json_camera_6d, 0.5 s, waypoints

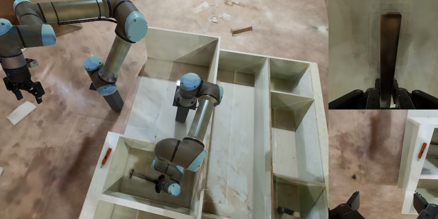R -585 -37 776, -11 77 62, 98 19 -6, 87. L -61 572 1400, -42 22 88, -31 88 -36, 21. Camera 1586, 0 -38 -93
{"right": {"position": [-0.585, -0.037, 0.776], "rotation": [0.169, -0.602, 0.781, 0.979, 0.194, -0.062], "gripper": 0.087}, "left": {"position": [-0.061, 0.572, 1.400], "rotation": [0.853, 0.426, 0.303, -0.310, 0.879, -0.363], "gripper": 0.021}}

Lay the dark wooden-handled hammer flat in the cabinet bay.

{"right": {"position": [-0.585, -0.037, 0.776], "rotation": [0.169, -0.602, 0.781, 0.979, 0.194, -0.062], "gripper": 0.087}, "left": {"position": [-0.061, 0.574, 1.403], "rotation": [0.853, 0.426, 0.303, -0.309, 0.879, -0.364], "gripper": 0.000}}
